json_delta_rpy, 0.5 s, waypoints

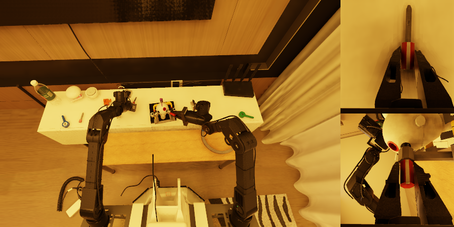R 446 -34 157, 38 88 -30, -24 -22 -94, 15. L 595 235 12, 61 -19 -77, -29 -96 1, 14. Camera 34 -14 982, 45 0 -89, -1 -100 0

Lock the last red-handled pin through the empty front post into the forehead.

{"right": {"position": {"x": 0.0, "y": 0.0, "z": 0.1}, "rotation": {"roll": -0.1, "pitch": 0.1, "yaw": 0.0}, "grip": 0.00}, "left": {"position": {"x": -20.3, "y": -24.4, "z": 96.7}, "rotation": {"roll": 0.0, "pitch": 1.6, "yaw": -2.4}, "grip": 0.00}}
